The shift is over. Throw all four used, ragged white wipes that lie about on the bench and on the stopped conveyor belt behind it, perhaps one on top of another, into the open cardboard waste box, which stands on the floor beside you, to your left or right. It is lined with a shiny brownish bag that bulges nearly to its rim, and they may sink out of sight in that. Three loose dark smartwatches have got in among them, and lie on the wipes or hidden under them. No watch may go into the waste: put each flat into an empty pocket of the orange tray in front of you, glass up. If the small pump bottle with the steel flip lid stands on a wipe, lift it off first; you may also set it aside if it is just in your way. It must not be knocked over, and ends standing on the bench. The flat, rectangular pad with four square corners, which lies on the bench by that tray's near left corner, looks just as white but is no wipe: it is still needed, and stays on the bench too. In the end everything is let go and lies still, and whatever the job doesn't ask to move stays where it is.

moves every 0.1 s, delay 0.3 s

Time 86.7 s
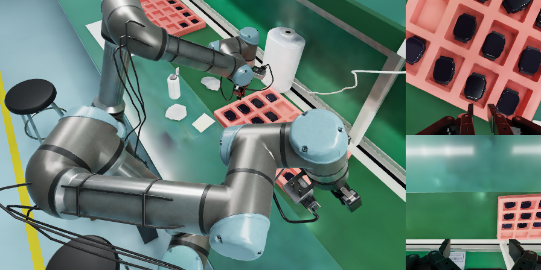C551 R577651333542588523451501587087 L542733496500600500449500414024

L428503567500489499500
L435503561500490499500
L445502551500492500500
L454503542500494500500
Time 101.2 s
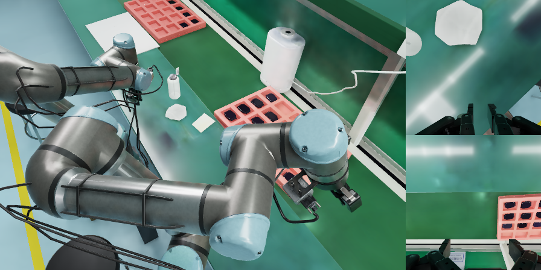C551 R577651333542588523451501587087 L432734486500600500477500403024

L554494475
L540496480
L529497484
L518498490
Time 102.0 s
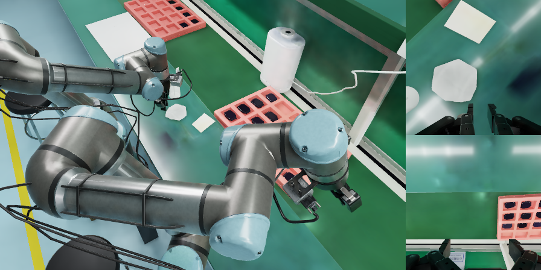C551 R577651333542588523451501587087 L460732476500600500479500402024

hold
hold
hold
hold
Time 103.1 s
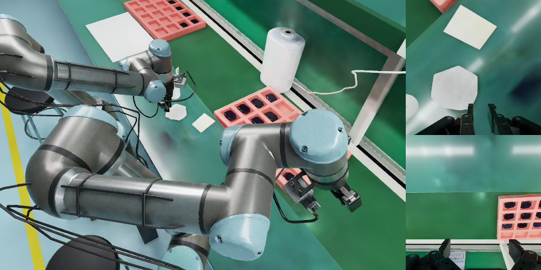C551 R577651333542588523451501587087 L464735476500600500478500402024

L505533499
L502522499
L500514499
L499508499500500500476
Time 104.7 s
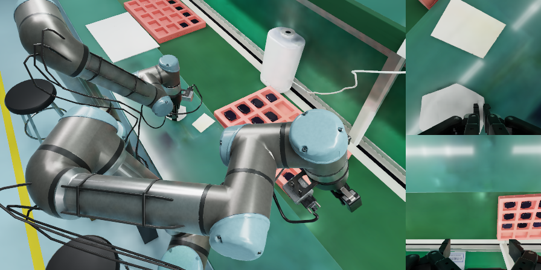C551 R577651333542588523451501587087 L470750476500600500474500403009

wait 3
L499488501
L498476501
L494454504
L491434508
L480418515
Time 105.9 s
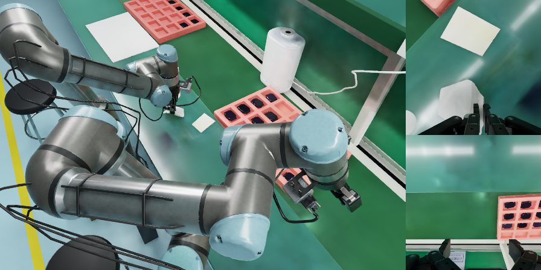C551 R577651333542588523451501587087 L467737477499600500474500403008

L413439535
L403454529
L396465524
L391478515
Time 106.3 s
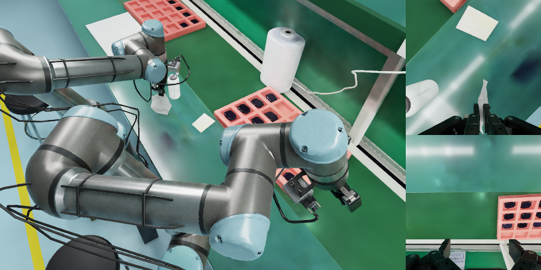C551 R577651333542588523451501587087 L455717485499600500474500403008

L388487508
L387497500
L387505494
L389515489
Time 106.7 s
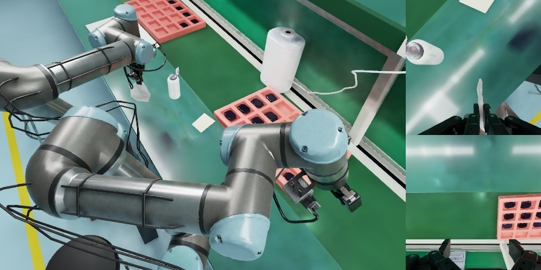C551 R577651333542588523451501587087 L431709491499600500474500403008

L390525484
L396538482
L401549480
L410562481
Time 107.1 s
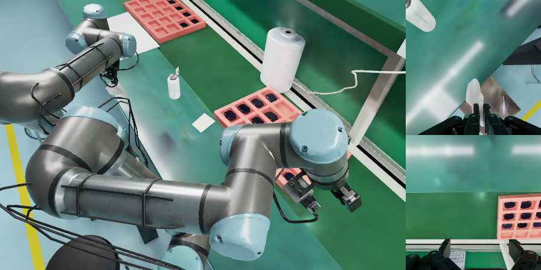C551 R577651333542588523451501587087 L404710491500600501474500403008

L417572482
L426582485
L433588488
L440589491
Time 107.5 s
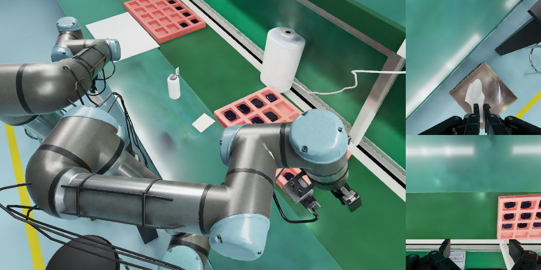C551 R577651333542588523451501587087 L380721487500600501474500403008

L446587494
L453580496
L459572497
L466561498
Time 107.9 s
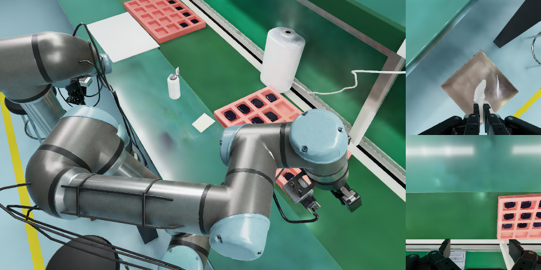C551 R577651333542588523451501587087 L363742485500600501474500403008

L472551499
L479538500
L484527501
L489516501
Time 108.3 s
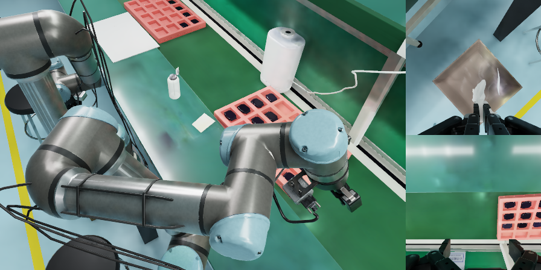C551 R577651333542588523451501587087 L353760484500600500474500403008

L493509501
L495503502
L497500502
L498499502
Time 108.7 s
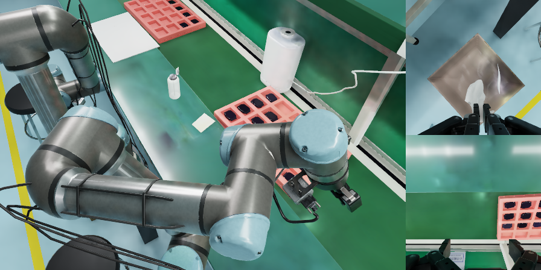C551 R577651333542588523451501587087 L349768484500600500474500403008

L498498502
L498498502
L499499501
hold
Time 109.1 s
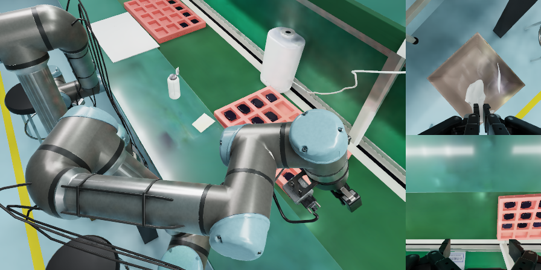C551 R577651333542588523451501587087 L348769484500600500474500403008

hold
hold
L500499500499500500530
L500499500499500500530
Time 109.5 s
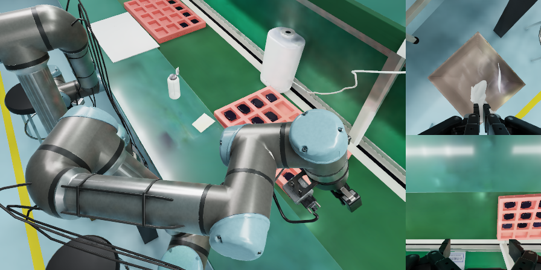C551 R577651333542588523451501587087 L348769484500600501474500403008

L500499500499500500530
L500500500500500500530
L500500500500500500524
L500500500500500500509
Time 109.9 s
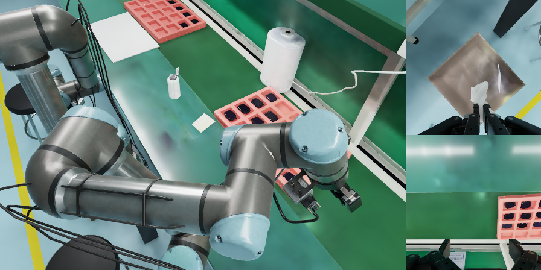C551 R577651333542588523451501587087 L348769484500600500474500403011

hold
hold
hold
hold
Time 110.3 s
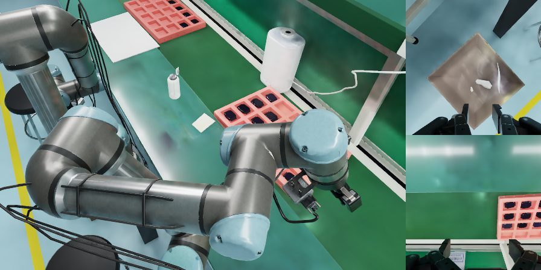C551 R577651333542588523451501587087 L348769484500600500474500403038

hold
L500490500500500500540
L500480500500500500540
L500462500500500500540
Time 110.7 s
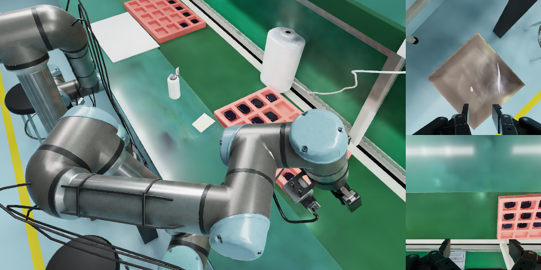C551 R577651333542588523451501587087 L348769484500600500474500403038

L500447500500500500540
L500440500500500500540
L500437500500500500526
L500443500500500500512
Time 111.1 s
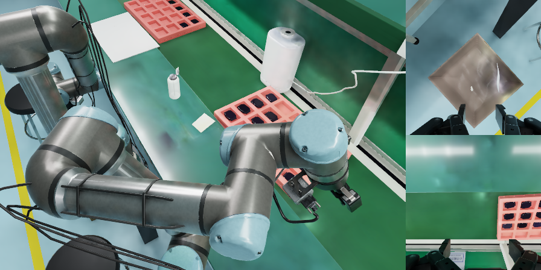C551 R577651333542588523451501587087 L348764484500600500474500403055

L501449500500500500510
L501461499
L501471499
L500481499
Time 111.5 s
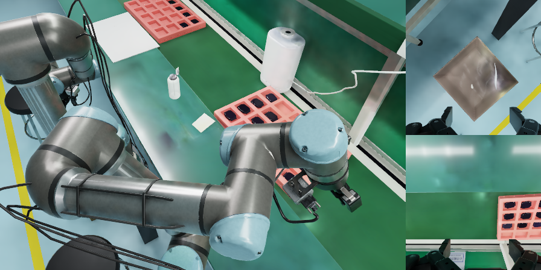C551 R577651333542588523451501587087 L348750484500600500474500403086

L500489500
L500494500
L500497500
hold
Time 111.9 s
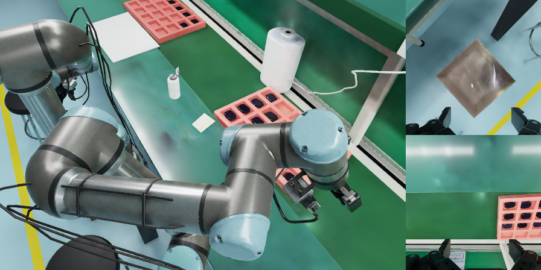C551 R577651333542588523451501587087 L348742484500600500474500403088

hold
hold
hold
hold
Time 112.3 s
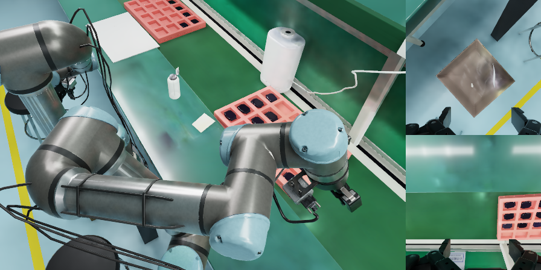C551 R577651333542588523451501587087 L348741484500600500474500403088

hold
hold
hold
hold
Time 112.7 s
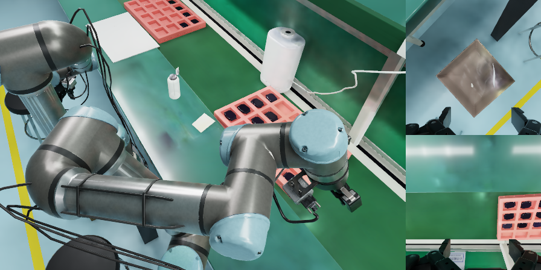C551 R577651333542588523451501587087 L348741484500600500474500403088

hold
hold
hold
hold
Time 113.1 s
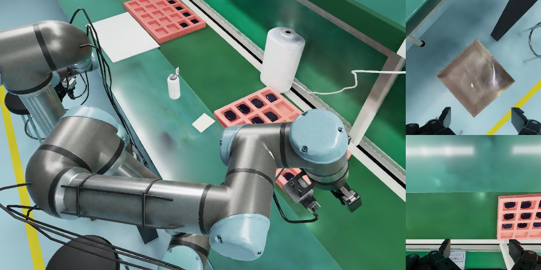C551 R577651333542588523451501587087 L348741484500600500474500403088

hold
hold
hold
hold
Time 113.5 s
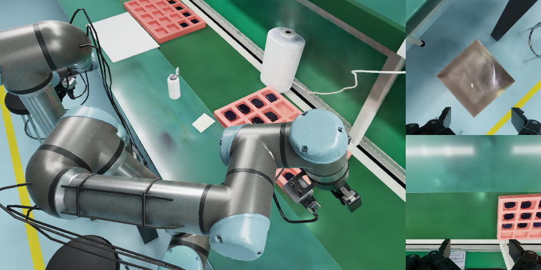C551 R577651333542588523451501587087 L348741484500600500474500403088

done
